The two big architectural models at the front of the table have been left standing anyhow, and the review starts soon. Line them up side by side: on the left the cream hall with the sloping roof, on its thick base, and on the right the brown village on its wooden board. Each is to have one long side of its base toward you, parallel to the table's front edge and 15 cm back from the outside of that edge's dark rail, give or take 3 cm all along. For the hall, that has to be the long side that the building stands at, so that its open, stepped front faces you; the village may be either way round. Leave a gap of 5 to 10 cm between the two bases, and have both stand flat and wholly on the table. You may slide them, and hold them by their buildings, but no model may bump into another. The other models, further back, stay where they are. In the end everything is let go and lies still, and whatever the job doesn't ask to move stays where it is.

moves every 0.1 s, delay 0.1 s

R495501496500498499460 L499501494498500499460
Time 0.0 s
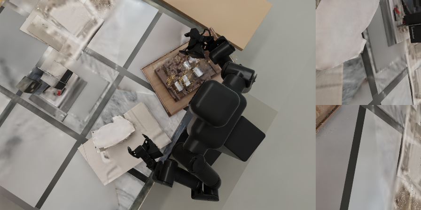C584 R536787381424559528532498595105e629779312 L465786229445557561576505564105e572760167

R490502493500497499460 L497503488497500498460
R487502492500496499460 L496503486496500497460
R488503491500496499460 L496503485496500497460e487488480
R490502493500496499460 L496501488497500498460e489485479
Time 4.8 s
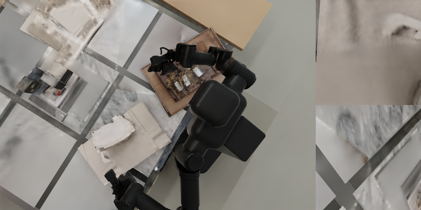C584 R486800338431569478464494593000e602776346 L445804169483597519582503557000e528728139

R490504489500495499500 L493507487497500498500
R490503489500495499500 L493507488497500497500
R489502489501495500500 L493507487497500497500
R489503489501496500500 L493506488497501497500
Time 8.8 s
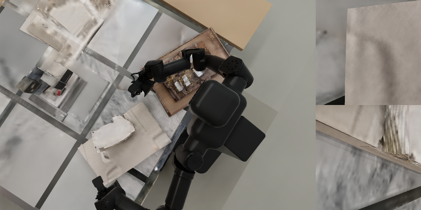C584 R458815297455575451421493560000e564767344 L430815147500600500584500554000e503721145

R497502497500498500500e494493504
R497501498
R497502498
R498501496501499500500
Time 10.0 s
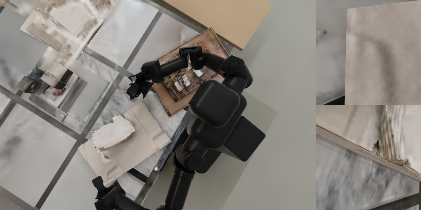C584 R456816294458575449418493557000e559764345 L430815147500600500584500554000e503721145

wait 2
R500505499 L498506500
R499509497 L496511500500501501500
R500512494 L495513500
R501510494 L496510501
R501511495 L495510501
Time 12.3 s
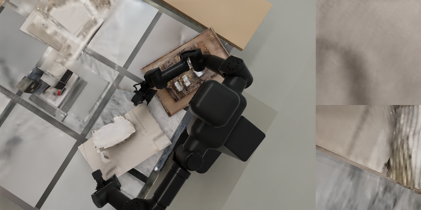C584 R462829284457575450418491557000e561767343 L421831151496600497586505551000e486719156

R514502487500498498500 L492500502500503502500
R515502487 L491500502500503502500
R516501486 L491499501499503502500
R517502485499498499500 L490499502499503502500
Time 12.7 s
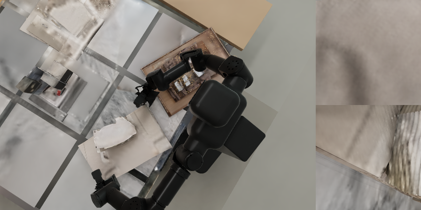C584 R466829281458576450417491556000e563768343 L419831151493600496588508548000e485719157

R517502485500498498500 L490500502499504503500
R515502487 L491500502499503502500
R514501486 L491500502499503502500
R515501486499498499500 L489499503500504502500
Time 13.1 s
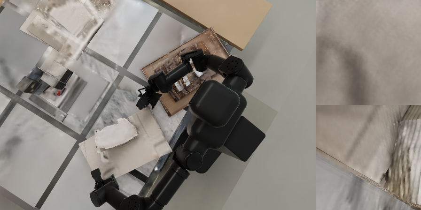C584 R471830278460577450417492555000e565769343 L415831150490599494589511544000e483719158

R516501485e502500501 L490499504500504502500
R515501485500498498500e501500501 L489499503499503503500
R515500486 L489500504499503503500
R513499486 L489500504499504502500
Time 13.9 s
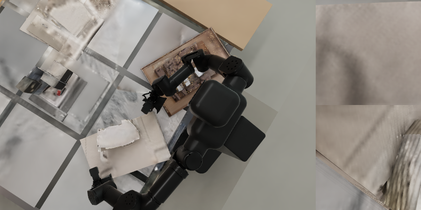C584 R479830271462579451416493553000e567770343 L408831151485598492592517536000e480719162

R514499483 L487499507499504502500
R514499484500498499500 L488499507499504503500
R514499483 L488499507499504503500
R514499482500498499500 L488500508500504502500
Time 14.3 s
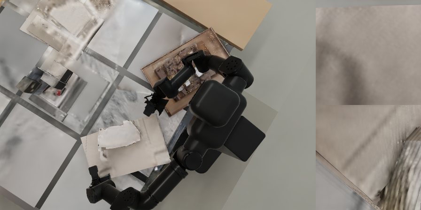C584 R483830267464579451415493552000e568771342 L404831152481598491593521531000e478719164

R514499482 L487499509500504502500
R511498485499498499500 L490499506500503502500
R511499486 L490499508500503502500
R512499485499498499500 L488500510499504502500
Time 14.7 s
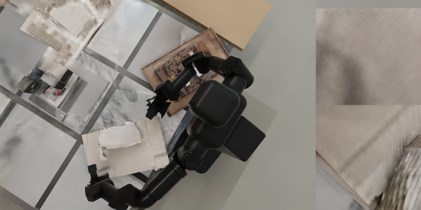C584 R487830263465580451414494551000e568772340 L400831154479597490594523527000e476719167

R514499482499497499500 L486499513499505503500
R513498482499497499500 L486499513500505503500
R513498483 L487500511500504502500
R513498483500498499500 L487500511500504502500
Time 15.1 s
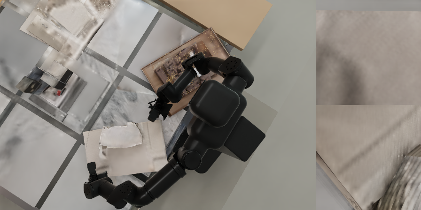C584 R491830259467580451413494549000e569773339 L396831157475596490594526521000e474720170

R513499482 L487499512500504503500
R508498486 L492499508500503502500
R508498487499498500500 L492500510500503501500
R509498487e498500499 L490500513500504501500
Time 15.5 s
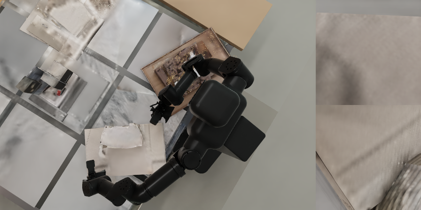C584 R494831255468581451413495548000e569774337 L392831159472596489594529517000e472721172

R511498485498497499500 L489499517500505502500
R510497485498497500500 L489499516501504502500
R508497486 L489500515501504501500
R510498484499498500500 L489500516500504501500
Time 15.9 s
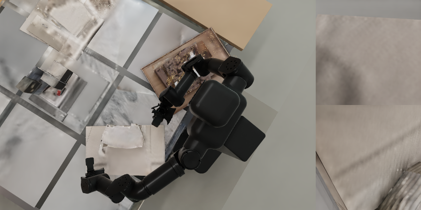C584 R497831251469581450412495547000e569774336 L388831164470595490594531511000e470722175

R511498484 L489500516500504502500
R508498488 L493500512501503501500
R507498489498498500500 L494500512501503501500
R507498489 L493500514501504501500
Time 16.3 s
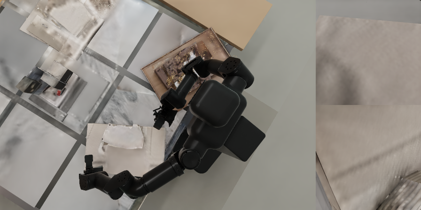C584 R500831247470581449411495545000e569775335 L384831168468594491594532507000e469724179

R509498487498497500500 L492500518501505501500
R509498487 L492500518501504501500
R508498487 L492500518501504501500
R508497486498498500500 L492500518501504501500
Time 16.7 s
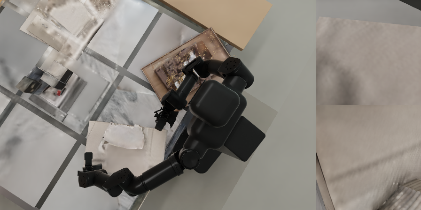C584 R502831244471580448410496544000e569776334 L382831173467594493594534503000e468725181

R508497486498498501500 L492500517501504500500
R506497489 L495500513501503500500
R506497490499498500500 L496499514502503501500
R506497490 L496500516502504500500
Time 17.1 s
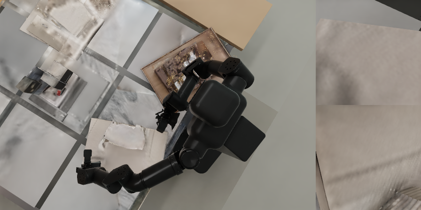C584 R504831241471579447410495542000e570776333 L379831177466594495594534499000e467726184

R507498489498498500500 L495500520502504500500
R506498489498498501500 L494500520501504500500
R507498489 L495500518501504500500
R507498490498498500500 L495500518501504501500
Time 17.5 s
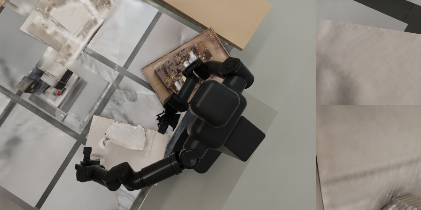C584 R506831239472579445409495541000e570777332 L377831183466594497594534495000e466727187

R507497489498498500500 L496500518501504500500
R505498492 L497500515501503500500
R505498492499499500500 L498500515501502500500
R505498492498498501500 L498500516501503500500
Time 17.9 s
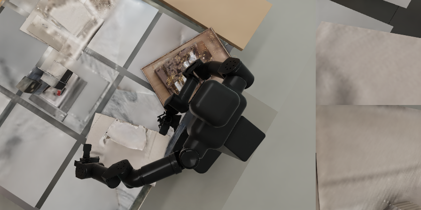C584 R507831236472578444408496539000e570777331 L376831188465594499593535492000e465728189

R506498491 L498500521502504500500
R506498492 L498500521502504500500
R506498493499499500500 L499501519501503499500
R506498492 L499501520501504499500
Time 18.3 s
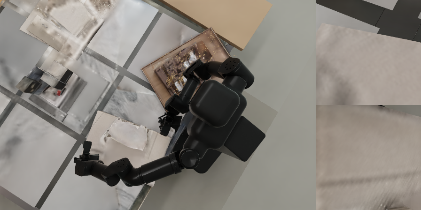C584 R509831234473577443408496538000e571777331 L375831193465594501593535488000e465728191

R506498492498498501500 L498500520501504500500
R505497493 L499500515
R505497495 L500500515501502499500
R505498495 L501500518501503499500
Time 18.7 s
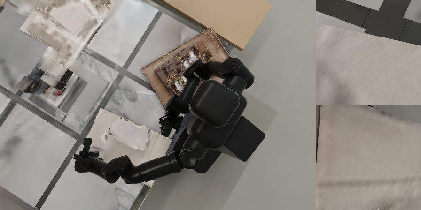C584 R511830233473576441407495537000e571778331 L374831198466594502593534485000e464729194

R506498495499499500500 L501500521501503500500
R506498495 L501500521501503500500
R506498495499498501500 L501500521501504499500
R506498495 L501499521501504499500
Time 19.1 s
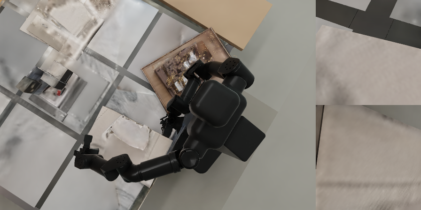C584 R512830232474576441407495536000e572778331 L375831204467594503593533482000e464729196

R506498496 L501499520501503499500
R503498497499499500500 L501499516
R504498498 L502499517501502500500
R505499498 L502499517501503500500
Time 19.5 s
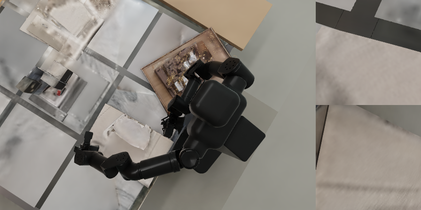C584 R514830231474576440406495534000e573778331 L375831209467594504592533480000e463729198

R506499499499499501500 L503500520501504499500
R507498499 L504500520501503499500
R507499499 L504499520501503499500
R507499498 L503499520501503499500
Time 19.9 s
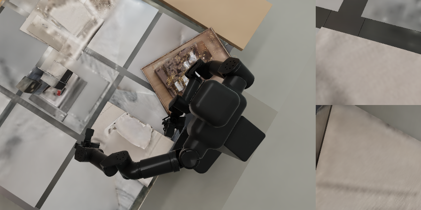C584 R516830231474575439406495534000e574778332 L376831215468595505592532477000e463728200

R507499499499499500500 L503499520501503499500
R505499499 L503499516
R506499501 L503499516
R507498502 L504499518501502499500
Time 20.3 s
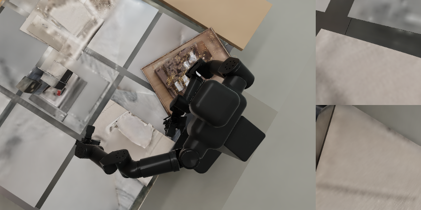C584 R518830231474575439406495533000e575778333 L377831220469595506592531475000e462727202

R508498502 L505499522501504499500
R508499502 L505499520501503499500
R508499503 L505499519500503499500
R508499503 L505499519
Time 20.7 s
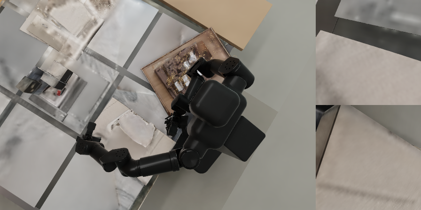C584 R520830232474575439406495533000e577778335 L378831226471595507591530472000e462727203

R508499503 L505499520501503499500
R507499502 L504499515
R506499504 L505499515501502500500
R506499507 L506499517500503500500
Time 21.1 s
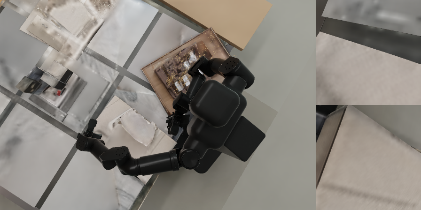C584 R523830234475575439406495533000e579778337 L380831231471596507591529470000e462726205

R506499508 L507499520500503499500
R506498508 L507499519500503499500
R506497508 L507499519501503499500
R506498509 L506500519501503499500
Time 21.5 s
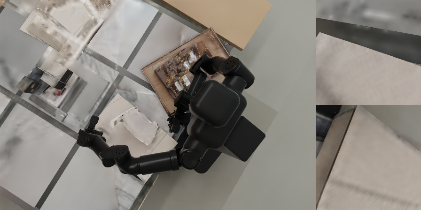C584 R525830237475575439406495533000e581777340 L382831236472596507590529467000e461725207

R506498508 L506499519
R504498506 L505499514
R502497508 L506499514500502499500
R501497512 L507499516500503499500
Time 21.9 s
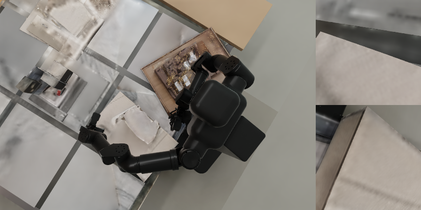C584 R527829241475575439406495533000e583776343 L384831241473596507590528465000e461724209

R500497515500501499500 L508499519501503499500
R499496515 L507499517501503499500
R499496515 L507499517
R499497515 L508499518500503499500
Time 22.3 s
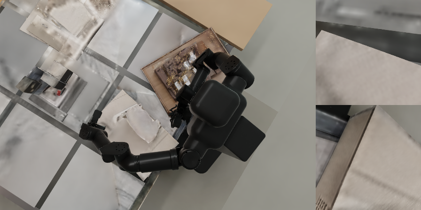C584 R527829246475575439406496534000e586774347 L386831246474596508589527463000e461724211

R499497514 L508499518
R497496514501501500500 L506499515
R495496514 L505499513501502499500
R494496514 L505499512
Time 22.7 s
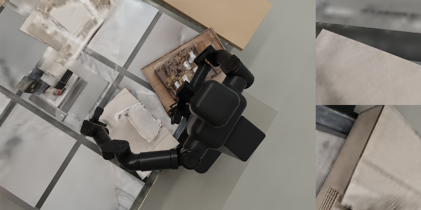C584 R527828252475576440406496534000e587771351 L388831250475597508588526461000e461723213

R494496514 L506499513
R494496514501501500500 L506499512500502499500
R493496514e505497505 L506499513
R493496515 L505499512
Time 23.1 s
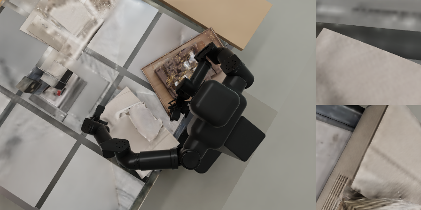C584 R525828258475576440406496535000e588769354 L390831254476597508588525459000e461723214

R495496512501501501500 L504499510501502500500
R494496511 L504498510
R492496511501501501500 L503498507
R490496514 L502497506
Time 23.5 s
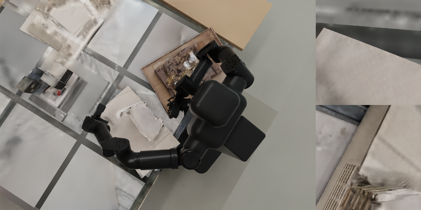C584 R523827262474577442407496535000e589768356 L391831256476597508587525458000e461723215

R490497514501501500500 L501497506
R489497514 L501497506
R490497514502501500500 L501497506
R490497514 L501497506500501499500
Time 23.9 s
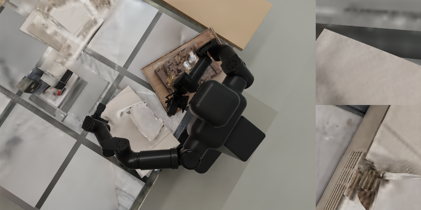C584 R520826267474578443407495536000e589766358 L391831256476597508587525458000e461723215

R490497513502501501500 L501497505
R490497513 L501496503
R490497513501501500500 L501494500501500499500
R489497514502502500500 L501493498
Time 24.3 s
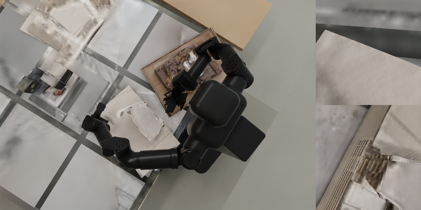C584 R517825272473579445407494537000e588764360 L392830257478597508587524457000e461722215

R488497514 L500493497500499499500
R490497513 L500493496
R489497514502501501500 L499493496500499499500
R489497514 L499493495
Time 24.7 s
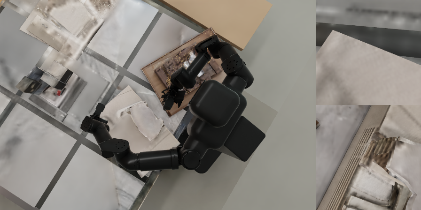C584 R513824277472580446408494538000e587762361 L392828255479598508588522458000e460720214

R489497514502501501500 L499493496500498500500
R489498514e501499501 L502492494500498499500
R489497513501501501500e501500500 L504491493500498498500
R490498512501502500500 L503490492500498498500
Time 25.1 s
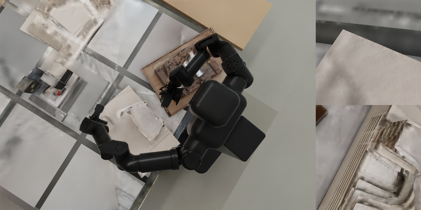C584 R509823282471581448408492538000e587761363 L393825253481598507590520461000e460718211

R491498512 L504489493500498498500
R490497513501501501500 L504489492500497499500
R488496513502501501500 L504490492500497499500
R489497513 L504490493500498498500
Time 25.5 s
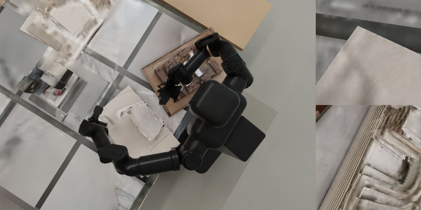C584 R506823286470581450409491540000e586760363 L394822249483598505592518464000e460715208

R488497513502501501500 L504490493500498498500
R488497512 L505491492500498499500
R489497512501501501500 L507493492500498498500
R488496513 L508494492500498498500
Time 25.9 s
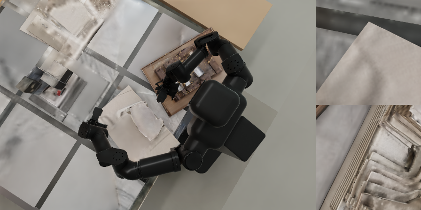C584 R502822291470582452409490540000e585759364 L396819245485599504593515467000e460712204

R488497513501501502500 L508493492500497499500
R487497513 L508493492500497499500
R489497512501501501500 L508493492501498499500
R488497512502502501500 L508494492501498498500
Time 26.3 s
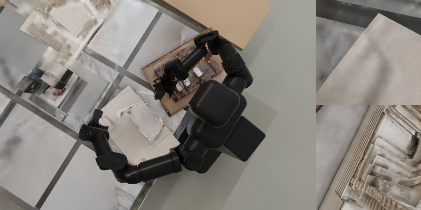C584 R498821295468582453410488541000e584757365 L400816242487599503595513471000e461709200

R488497512 L508494491500498498500
R488497511501501502500 L509495492500498499500
R487496511 L510497491500498499500
R488497511 L511498492500498499500
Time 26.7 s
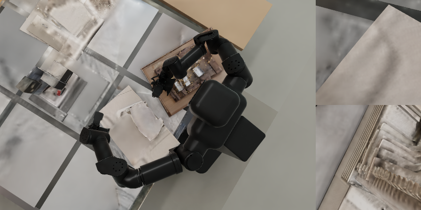C584 R494820300466582455410486542000e583756366 L403815237489599503596511474000e462707195

R487497512501501502500 L510497492501498499500
R487496511 L510497492501498499500
R487496510501501502500 L510498491500497500500
R486496511e497502498 L511498492500498500500
